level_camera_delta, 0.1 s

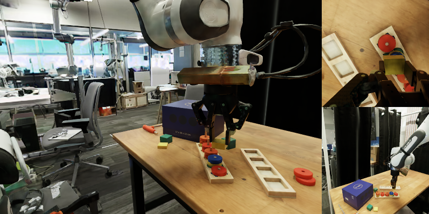R 139 175 444, 3 100 1, -84 2 54, 31. Camera 269, -1 20 98, 100 3 0

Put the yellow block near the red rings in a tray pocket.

R581510490499459503470
